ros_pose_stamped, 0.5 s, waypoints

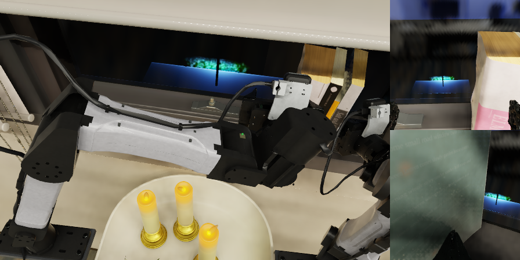R 331 -354 141, 90 39 -19, 38 -92 -10, 0. L 232 -170 286, 99 -10 -9, -10 -100 -2, 93. Camera -217 -57 683, 66 8 -75, 12 -99 0
right_pose: {position: {x: 0.3307, y: -0.3539, z: 0.1412}, orientation: {x: -0.762, y: -0.121, z: -0.616, w: 0.162}}
right_gripper: {position: 0.0000}
left_pose: {position: {x: 0.2322, y: -0.1703, z: 0.2857}, orientation: {x: 0.737, y: -0.042, z: 0.674, w: 0.026}}
left_gripper: {position: 0.0933}

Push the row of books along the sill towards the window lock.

right_pose: {position: {x: 0.3383, y: -0.3171, z: 0.1511}, orientation: {x: -0.741, y: -0.175, z: -0.618, w: 0.194}}
left_pose: {position: {x: 0.2322, y: -0.1704, z: 0.2859}, orientation: {x: 0.737, y: -0.042, z: 0.674, w: 0.027}}
left_gripper: {position: 0.0940}
